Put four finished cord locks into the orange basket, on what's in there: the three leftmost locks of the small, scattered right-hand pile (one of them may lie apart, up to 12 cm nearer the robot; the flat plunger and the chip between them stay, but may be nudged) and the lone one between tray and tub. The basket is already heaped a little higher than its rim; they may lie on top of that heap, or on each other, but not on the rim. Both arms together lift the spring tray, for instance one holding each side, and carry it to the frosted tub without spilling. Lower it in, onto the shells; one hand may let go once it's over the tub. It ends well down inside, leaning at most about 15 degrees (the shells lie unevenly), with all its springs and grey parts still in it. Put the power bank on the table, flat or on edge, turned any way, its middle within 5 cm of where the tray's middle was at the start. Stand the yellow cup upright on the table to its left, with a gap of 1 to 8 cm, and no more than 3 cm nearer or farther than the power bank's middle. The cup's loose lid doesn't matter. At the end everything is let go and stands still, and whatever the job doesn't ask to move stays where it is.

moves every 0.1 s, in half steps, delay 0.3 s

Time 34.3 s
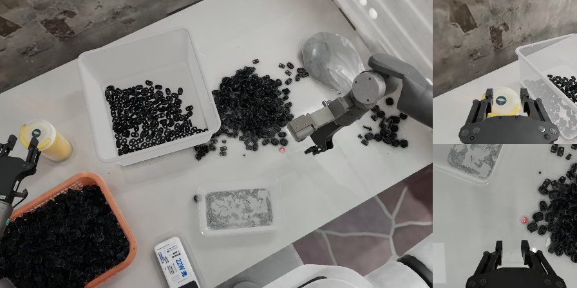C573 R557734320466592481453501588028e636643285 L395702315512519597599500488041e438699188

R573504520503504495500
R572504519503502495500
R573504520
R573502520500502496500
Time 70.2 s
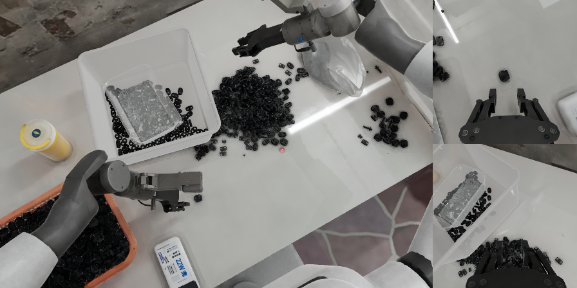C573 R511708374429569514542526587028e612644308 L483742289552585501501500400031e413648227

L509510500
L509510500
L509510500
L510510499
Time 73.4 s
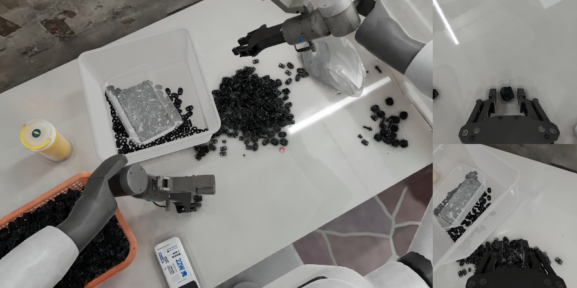C573 R511708374429569514542526587028e612644308 L489753290553585501501500400032e418654231

L500500500501500498469
L501500498501500498481
L498500499500500500481
L499500497500500500481
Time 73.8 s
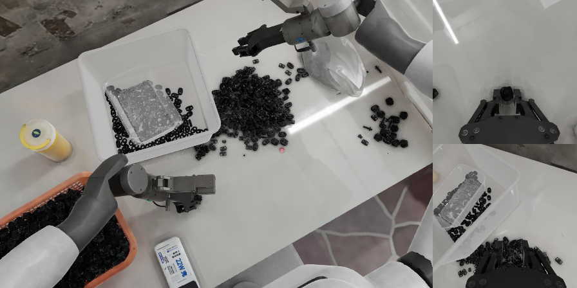C573 R511708374429569514542526587028e612644308 L489753290553585501501500400020e418654231

L499492497
L500484500
L499470502
L499460502
L500470504
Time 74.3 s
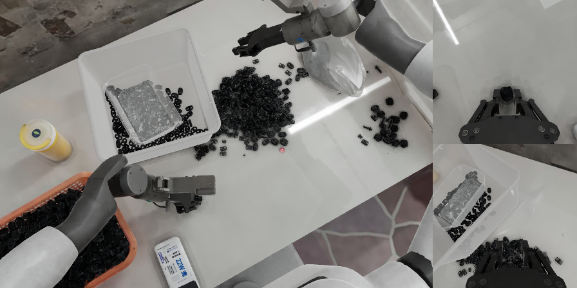C573 R511708374429569514542526587028e612644308 L489752290553585501501500400020e417653231

L500488504
hold
hold
L494476499
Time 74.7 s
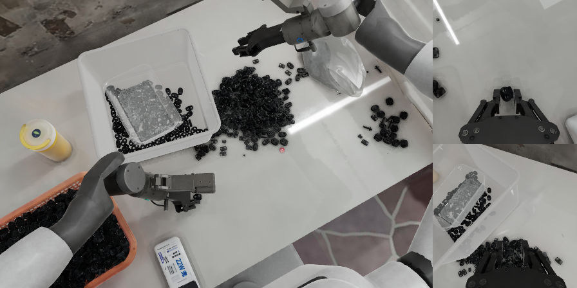C573 R511708374429569514542526587028e612644308 L489747290553585501501500400020e416651230

L488454498
L463452493
L444460485
L434468482501500503490
L435472480
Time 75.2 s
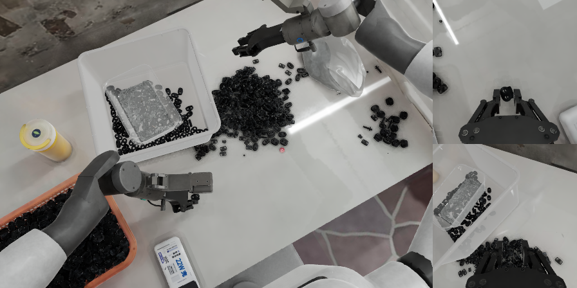C573 R511708374429569514542526587028e612644308 L486741289553585501501500400020e414648227

L435472480
L433474481
L434470482500498504490e483488452
L435468480e485488453
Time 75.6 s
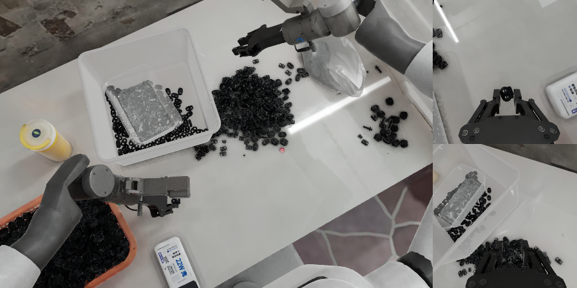C573 R511708374429569514542526587028e612644308 L473734284552585500501500400020e409643218

L440464485
L436468483502498505490
L432472483502498508490
L435476480501498507490
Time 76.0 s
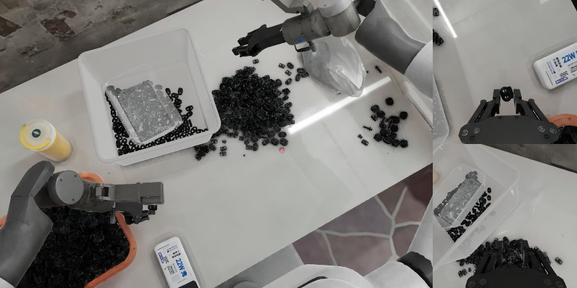C573 R511708374429569514542526587028e612644308 L461728280551586500501499400020e406640209

L432484478501496507490
L428490476501496507490
L428492476499496506490
L428496476499496506490
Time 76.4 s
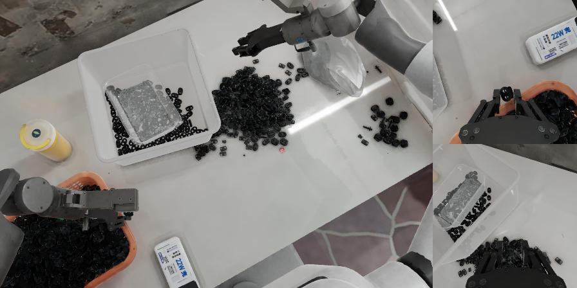C573 R511708374429569514542526587028e612644308 L448724276546589501503500400020e404637201

L428498476501496507490
L433500477502498505490e499482477
L458500486e500480488
L463502489500498504490
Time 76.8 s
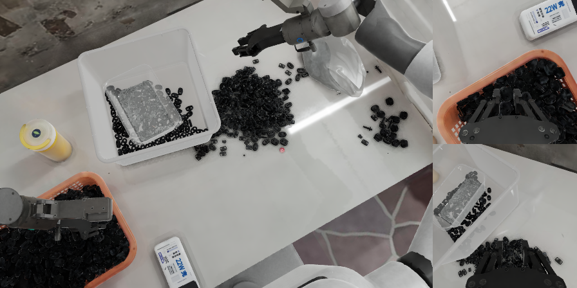C573 R511708374429569514542526587028e612644308 L434723271543590502505500400020e404635195

L466504488
L466504488500498504490
L472504489
L477502492
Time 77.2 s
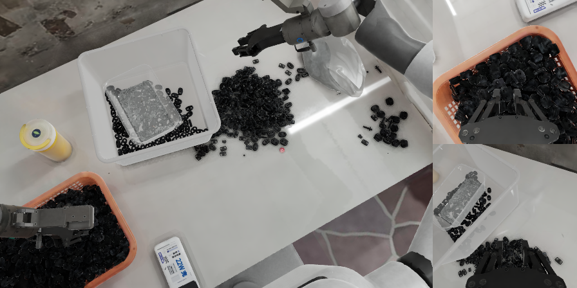C573 R511708374429569514542526587028e612644308 L426723268541591502505500400020e404633192

L482508495499498502490e500484504
L489514496e502482508
L493514496
L494510499
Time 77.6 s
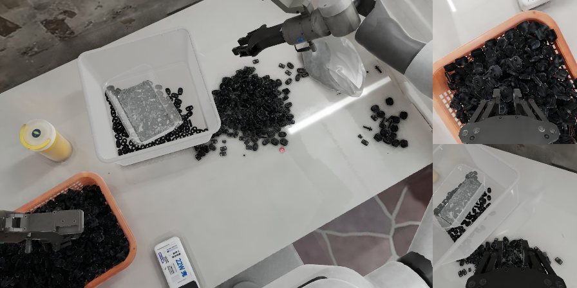C573 R511708374429569514542526587028e612644308 L421724267539592503507500400020e404633191

L496508500500500500514
L495510497500500500509
L496508498500500500507
L498506499
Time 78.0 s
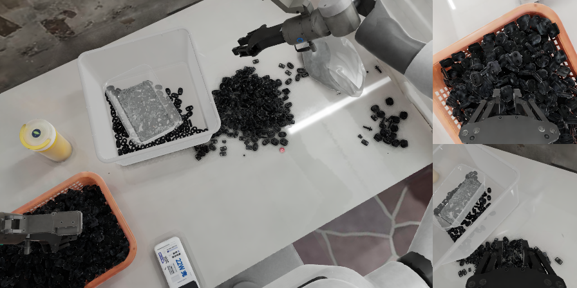C573 R511708374429569514542526587028e612644308 L420726266539592503507500400021e404631192

hold
hold
hold
L509484496499510502500
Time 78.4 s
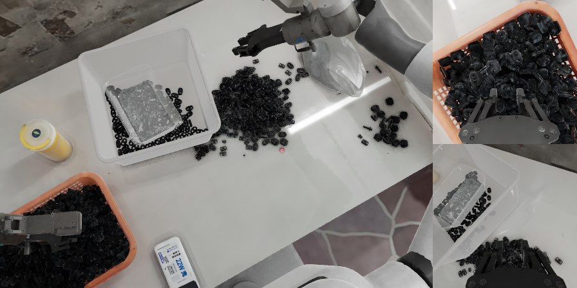C573 R511708374429569514542526587028e612644308 L420727266539592503507500400029e404631193

L519466495499518502500
L542472494502530501540
L560490490502538501540
L573502483499540502532e504480530
L573502483499540502512e506478535
L570502481499540502500
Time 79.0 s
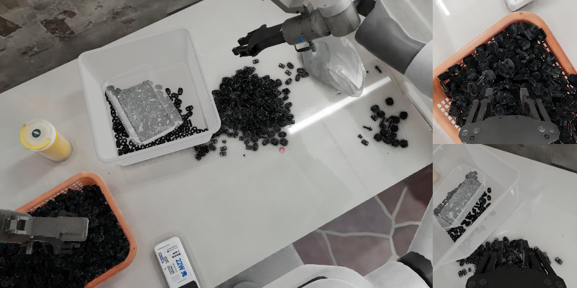C573 R511708374429569514542526587028e612644308 L427723264538592495488500401060e404629194

L570500481497540501500
L572500481497540501500
L572498481497542501500
L573500479498542499500
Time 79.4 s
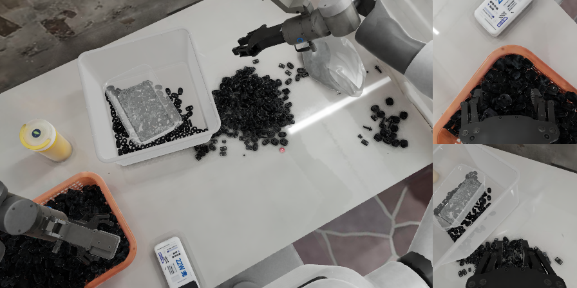C573 R511708374429569514542526587028e612644308 L441724260534593484461498408072e405627201

L571502480500542500500
L571508480500542500500e520480559
L570512481500542500500e525480566
L559522480500540500500
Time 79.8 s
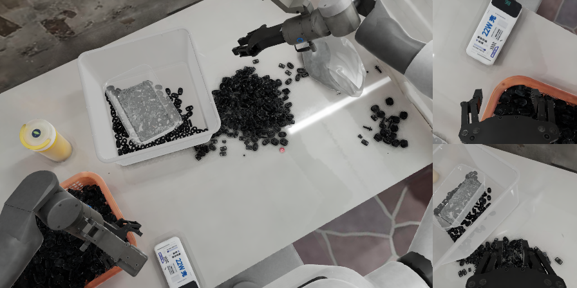C573 R511708374429569514542526587028e612644308 L455724256527593474436497423072e407625211

L555528483501536498500
L541522488501524498500
L531520490502518496500
L523522492502516496500e514504528
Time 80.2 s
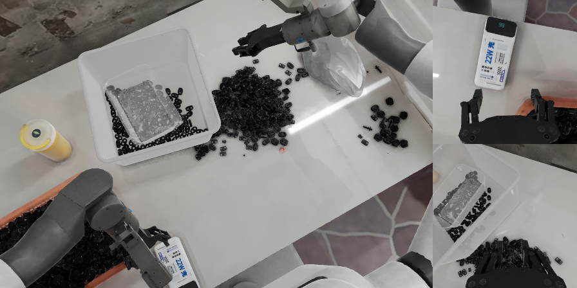C573 R511708374429569514542526587028e612644308 L467728253519593468418498443072e411624221

L524522490499514497500e514504528
L516518493500510500500
L513516493501508498500
L509510496500506500500
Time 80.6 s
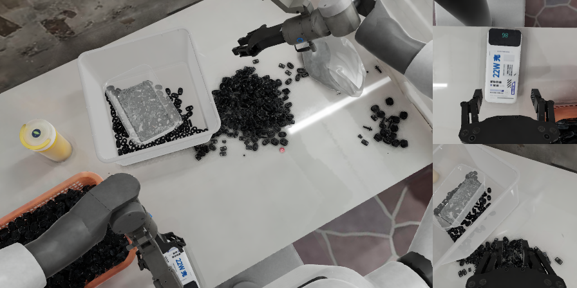C573 R511708374429569514542526587028e612644308 L473733251517593467412500453072e414626227

L507510495
L505512496
L503514495
L503514495
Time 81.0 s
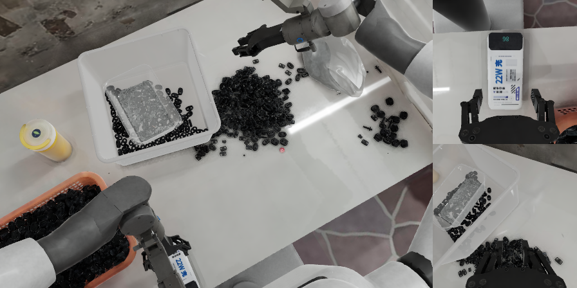C573 R511708374429569514542526587028e612644308 L475735250516593467410500457072e415627230

L502510496
L501504498
hold
hold
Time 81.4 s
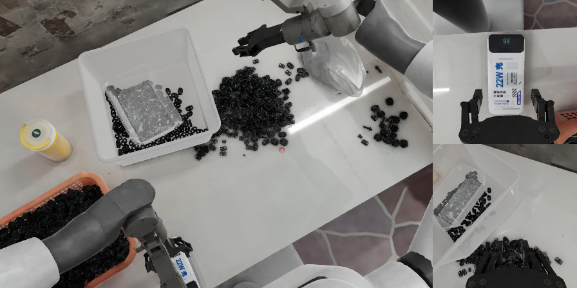C573 R511708374429569514542526587028e612644308 L475738249516593466410500457072e415628230

hold
L501522494
L503542486
L506544481
L506536485e494540494
L504526489e491538491
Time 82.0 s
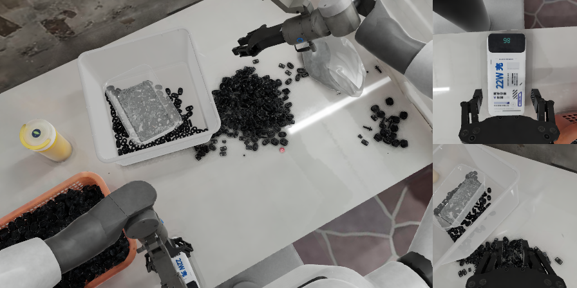C573 R511708374429569514542526587028e612644308 L475742249516593467410500457072e415631231

L508520490
L506518494
L505518496
L503516495
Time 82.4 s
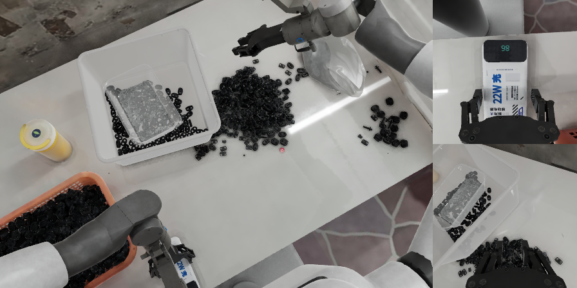C573 R511708374429569514542526587028e612644308 L476748246516593466410500457072e415637231

L501514494e496520491
L502508496499498497460e494516490
L503502499499498497460
L499500502500500500460
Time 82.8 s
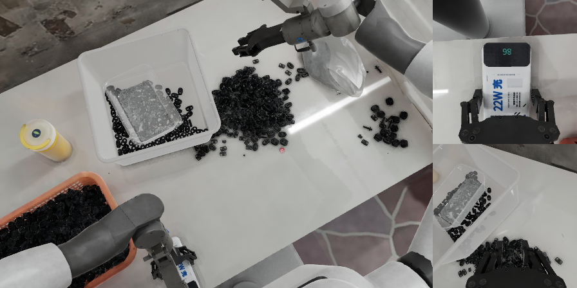C573 R511708374429569514542526587028e612644308 L477751245515593466410499457072e415639231

L499500502500500500460
L499500502500500500460
L499492502
L499484502
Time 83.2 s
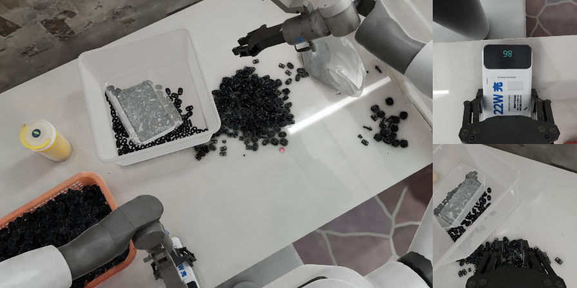C573 R511708374429569514542526587028e612644308 L477751245517593466410500457064e415640230

L502468501
L504458502
L503470504
L500488504
L502496501
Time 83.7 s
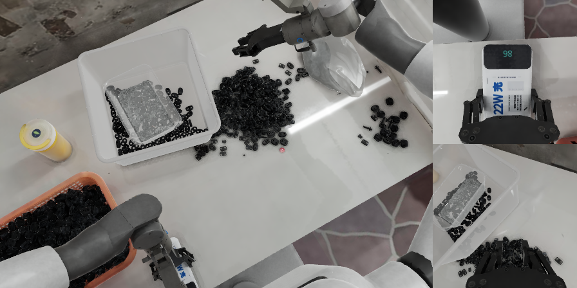C573 R511708374429569514542526587028e612644308 L477746244516593466410500457064e414639229

L502496501
L502496501
L502496501
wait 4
L514494512500488500490
L529490525500476500490
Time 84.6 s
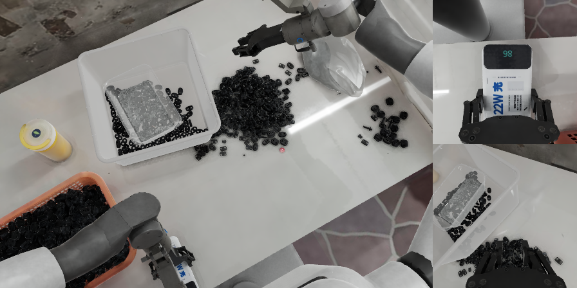C573 R511708374429569514542526587028e612644308 L477745245517593466410500457064e414637229

L543496542502468501490
L551504549503464499490
L554508551501464498490
L553508550500464500490
L553506552500462500490
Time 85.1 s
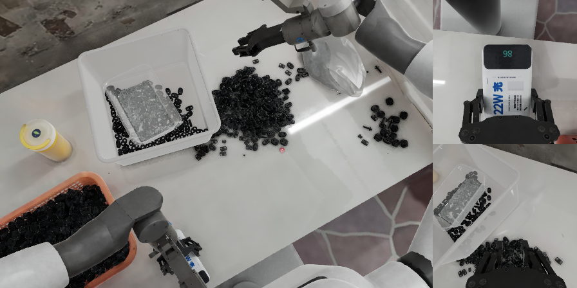C573 R511708374429569514542526587028e612644308 L485744252523593471422501438064e415639231

L554506551500462500490
L554506551500462500490
L556506552501462498490
L556506552501460498490
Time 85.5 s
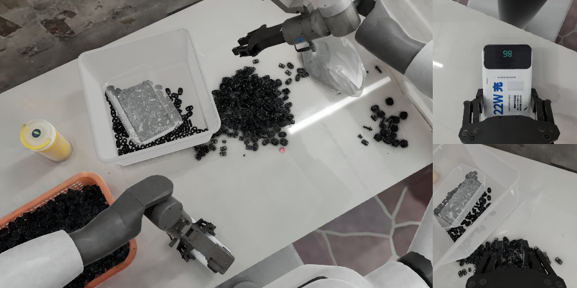C573 R511708374429569514542526587028e612644308 L495745262530593479442500419064e419643236

L551506549500462500490
L535504528500478500490
L529504525500482500490
L530506528498478499490
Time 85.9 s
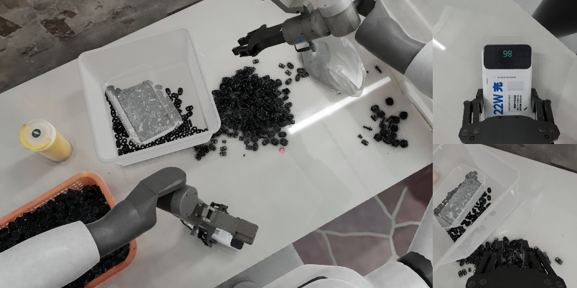C573 R511708374429569514542526587028e612644308 L505746273535593488467500405064e423648239

L532506529501480498490
L523506520501484498490
L517508514500488500490
L514512512500492500490
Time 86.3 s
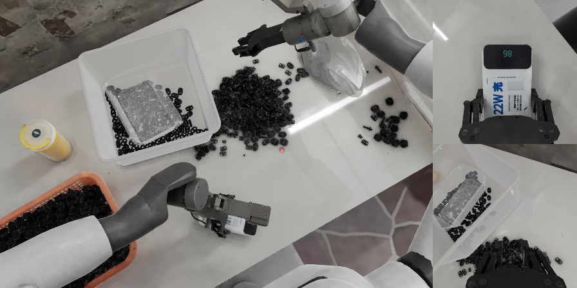C573 R511708374429569514542526587028e612644308 L511747278537593493481500402064e425652241

L513512509500494500490
L511512509500494500490
L510512510500494500490
L509512509500494500490
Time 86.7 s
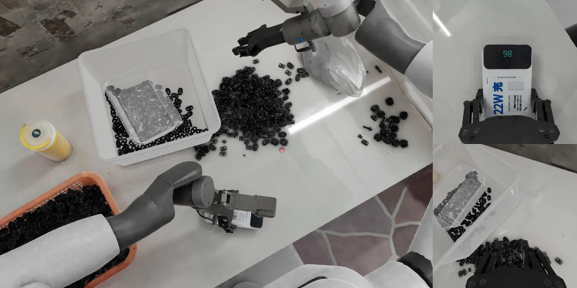C573 R511708374429569514542526587028e612644308 L514748280537593495487500401064e427655242

L508508507e504518497
L505504503500498500514e502514496
L504504500500498500509
L500504500500498500508
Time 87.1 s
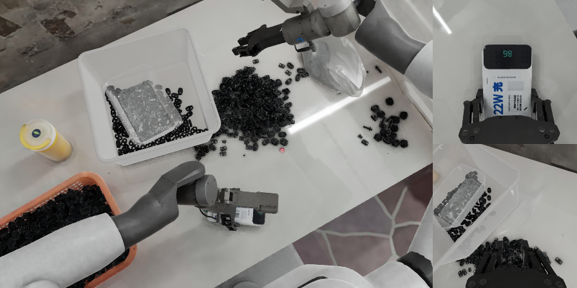C573 R511708374429569514542526587028e612644308 L515750282537593497491500400064e429657243

L498504499
L500504500
hold
hold
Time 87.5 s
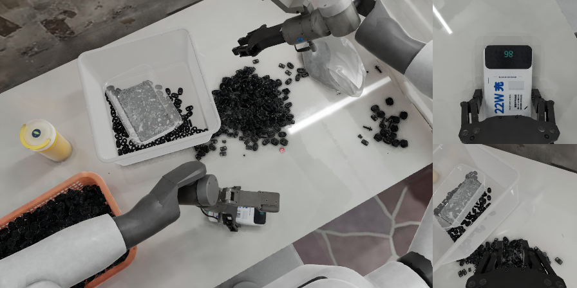C573 R511708374429569514542526587028e612644308 L515750282537593497492500400072e428658242

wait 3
L491478500
L481454501
L471440507503494495500
L466440508505486491500
L450458509504480489500
L437472511505476487500
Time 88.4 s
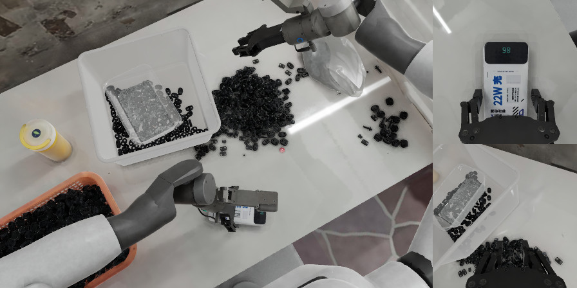C573 R511708374429569514542526587028e612644308 L513744282539592498493500400072e425656239

L428482510505474487500
L430484507505474487500
L430484507505474487500
L430484507506474485500e468508414
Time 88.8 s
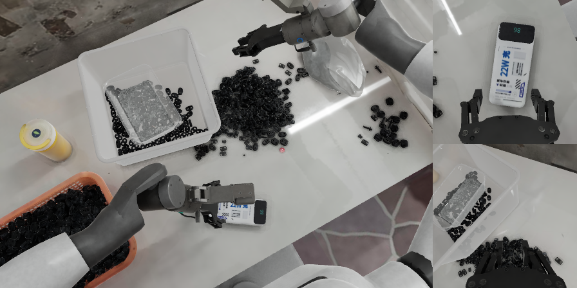C573 R511708374429569514542526587028e612644308 L501737284546589507509504400072e415653227

L429486509506474485500e474508415
L427488508505472487500
L429486509505470487500
L429484509507470488500
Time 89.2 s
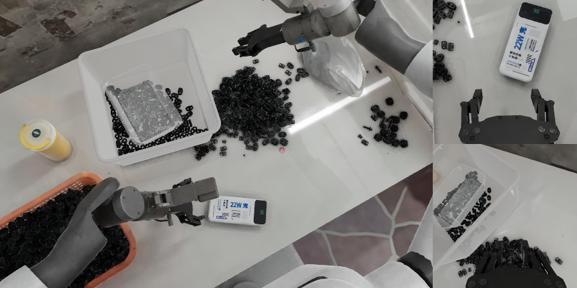C573 R511708374429569514542526587028e612644308 L487734286552583520528506404072e408653211

L429484509507470488500
L429484509505470487500
L428486510507470488500
L425486511506468489500
